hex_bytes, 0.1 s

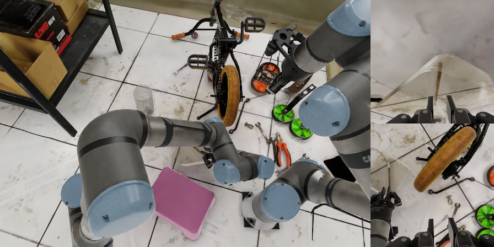R 278 557 424, -12 97 22, 71 -7 70, 21. L 102 914 350, -54 71 45, -65 -1 -76, 20. Camera 978, 2 88 47, 100 -2 0

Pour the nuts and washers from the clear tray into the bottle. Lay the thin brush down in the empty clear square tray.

800800800800800800BFA7D57FF7C2800800800C7B
